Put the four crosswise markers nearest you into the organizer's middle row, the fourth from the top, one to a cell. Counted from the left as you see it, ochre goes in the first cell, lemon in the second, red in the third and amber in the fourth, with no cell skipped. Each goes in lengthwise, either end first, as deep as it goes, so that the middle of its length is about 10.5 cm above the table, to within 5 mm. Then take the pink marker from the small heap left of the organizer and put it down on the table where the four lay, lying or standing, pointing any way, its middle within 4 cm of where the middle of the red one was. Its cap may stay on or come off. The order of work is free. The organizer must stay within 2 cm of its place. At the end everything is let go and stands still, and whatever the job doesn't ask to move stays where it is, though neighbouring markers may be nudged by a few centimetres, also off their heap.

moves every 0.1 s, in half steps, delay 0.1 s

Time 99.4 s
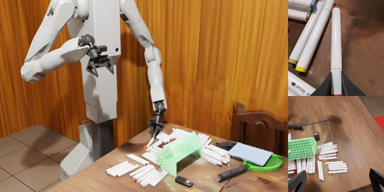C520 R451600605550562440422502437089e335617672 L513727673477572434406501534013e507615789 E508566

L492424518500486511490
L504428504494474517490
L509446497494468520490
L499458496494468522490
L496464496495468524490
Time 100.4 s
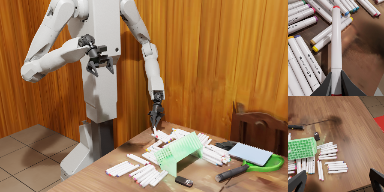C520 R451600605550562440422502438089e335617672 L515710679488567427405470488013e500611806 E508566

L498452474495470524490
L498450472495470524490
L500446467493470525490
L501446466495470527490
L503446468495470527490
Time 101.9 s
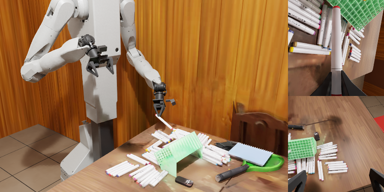C520 R451600605550562440422502438089e335617672 L522685666495565424480425437013e472622798 E508566

L523438454492480532490
L526442457493480534490e504510458
L527442459493482534490e514508462
L535446464495482532490
L539448466495480532490
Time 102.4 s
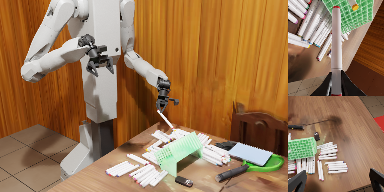C520 R451600605550562440422502438089e335617672 L525676659486561422514423438013e469625788 E508566

L535450462493478534490
L531452460493478534490e506506454
L534458457496478534490e509506451
L541464459499478534490
L538482453498486521490
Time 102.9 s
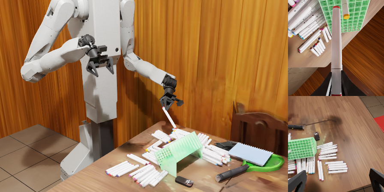C520 R451600605550562440422502438089e335617672 L532669653482556419546432443013e470627778 E508566

L524494450495494510490
L517504460498496504490
L513498466
L509494475
L511494479e495500469
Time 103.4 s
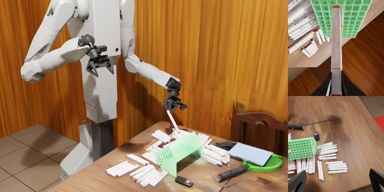C520 R451600605550562440422502438089e335617672 L536672645481554418554436445013e473628768 E508566

L512492481497500500490e495500469
L508492479
L511492482497500497490
L512492483
L512492486499500496490
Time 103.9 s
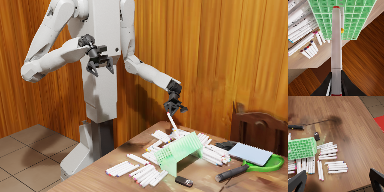C520 R451600605550562440422502438089e335617672 L537675643480554418553436445013e473629764 E508566

L509490486
L509486489
L512482492e498498486
L510482493e496498487
L509482492
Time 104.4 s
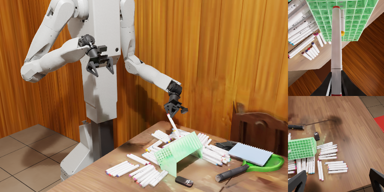C520 R451600605550562440422502438089e335617672 L537676642480555419552436444013e474628763 E508566

L505482490
L506482492
L507486493
L504488496
L503490497
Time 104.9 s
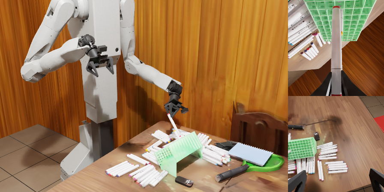C520 R451600605550562440422502438089e335617672 L537675641480555419552435444013e473629762 E508566

L501494499
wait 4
L501500499
L503502494501502499490
L503502494
L503502494
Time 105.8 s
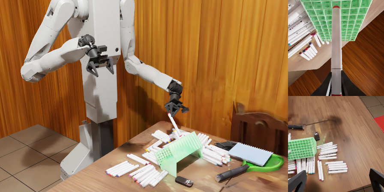C520 R451600605550562440422502438089e335617672 L538675640481554418552435444013e474629761 E508566

L503502497500502500490
L501504499
hold
hold
hold
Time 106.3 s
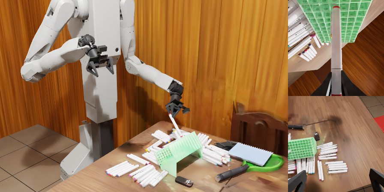C520 R451600605550562440422502438089e335617672 L539675640481554418552435444013e475628760 E508566

hold
hold
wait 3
L500500500500502497490
L501502499
L503506497
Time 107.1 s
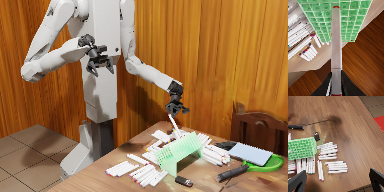C520 R451600605550562440422502438089e335617672 L539676639480554418551434444013e475628760 E508566

L504504496501502499490
L504504496
L506502495500502497490
L504500499
hold
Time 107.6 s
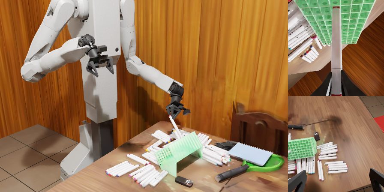C520 R451600605550562440422502438089e335617672 L540677639480555419549434443013e477628759 E508566

hold
hold
L510514490501502499490
L520530481503504497490
L531542474504506499490
L532536473504506499490
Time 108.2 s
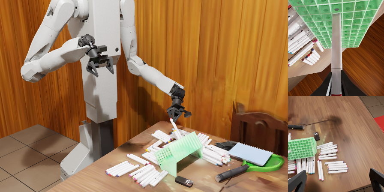C520 R451600605550562440422502438089e335617672 L542682636479556420547434441013e479628756 E508566

L529532476504504499490
L519518482
L513514485501502499490
L512516489501504499490
L513516491
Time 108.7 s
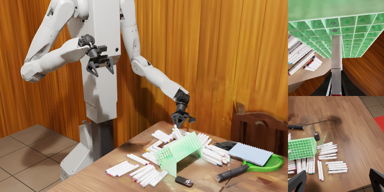C520 R451600605550562440422502438089e335617672 L546689632477558422545435438013e487626749 E508566

L513508491501502499490
L507508490
L506508492
L507508493501502499490
L509508492
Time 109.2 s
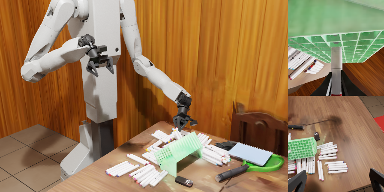C520 R451600605550562440422502438089e335617672 L548693630476559423543436437013e490625745 E508566

L507502493
L504498496
hold
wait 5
L499498501500500500514
L497500503500500500511
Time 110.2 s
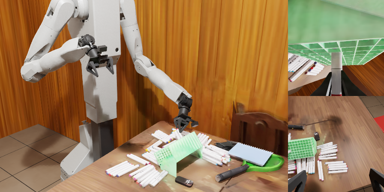C520 R451600605550562440422502438089e335617672 L550694629476560423543436436013e491624744 E508566

L503482530499500496509
L511462556495500491500
L505474558488500481500
L501496548484500471500
L487512534483502467500e497500579
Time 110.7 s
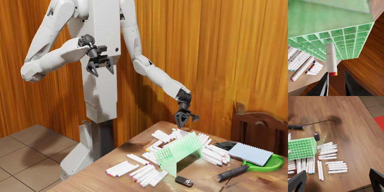C520 R451600605550562440422502438089e335617672 L552688635482556419535427442022e489626753 E508566

L475514523481504468500e506496574
L482514522481502468500
L499510525481500465500
L492510521483502467500
L484512518481504468500
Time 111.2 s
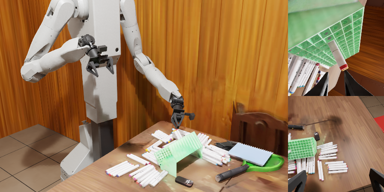C520 R451600605550562440422502437089e335617672 L549690639494544410512411456022e489626767 E508566

L487512518481504468500e509492530
L488516519483504467500
L492516524484506465500
L492514521484506465500
L491514519484506465500
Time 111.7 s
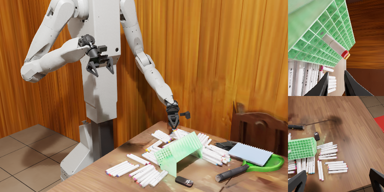C520 R451600605550562440422502437089e335617672 L544692642500525403479405476022e490625773 E508566

L488514517484508465500
L488512517486508467500
L492508515487510466500
L491506514487512466500
L491510514489512464500
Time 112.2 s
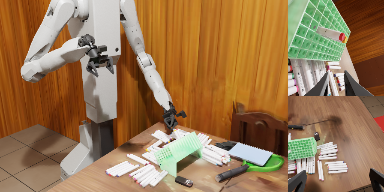C520 R451600605550562440422502437089e335617672 L539695646496511401450414492022e493624773 E508566

L491510514490512463500
L488510514491514464500
L487508515496518466500
L490508515497518465500
L492506515500520465500
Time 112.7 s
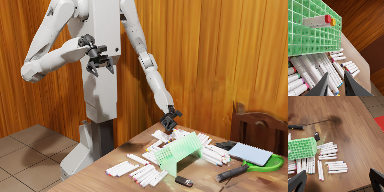C520 R451600605550562440422502437089e335617672 L534699649484507401426433507022e497623772 E508566

L492508515501520466500
L490508515505520468500
L491508517508520468500
L491506517512522469500
L492502512514522471500
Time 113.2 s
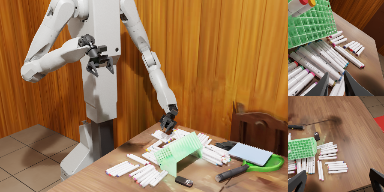C520 R451600605550562440422502437089e335617672 L529703654469519407413456520022e503621774 E508566

L496498507515522472500
L494498508517522471500
L493500510517522471500
L491500511515522472500
L491502511515524472500
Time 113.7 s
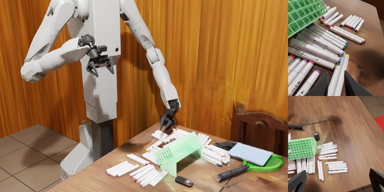C520 R451600605550562440422502437089e335617672 L526706657459542419409475533022e512616779 E508566

L491500508515524472500
L493500507514522471500
L491502505511522471500
L490510507511524471500
L488518508512524472500
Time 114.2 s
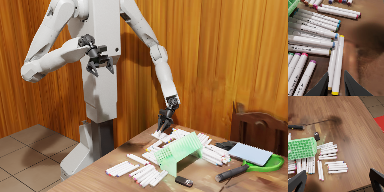C520 R451600605550562440422502437089e335617672 L522709660457563435414492550022e518612780 E508566

L494518500508514482500
L500516494500506492500
L500516494499502496500
L494518497
L489512494500502500500
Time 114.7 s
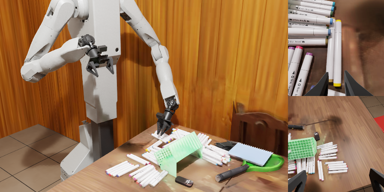C520 R451600605550562440422502437089e335617672 L522715662460572443418499557022e520611777 E508566

L490510493499502499500
L495508491499502499500
L496504493
L495504494
L495504494
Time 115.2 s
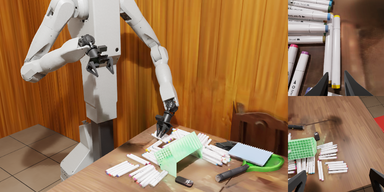C520 R451600605550562440422502437089e335617672 L522719662460573444419500558022e519612775 E508566

L495502494
L493498493
L493494493
L495494494
L496496496
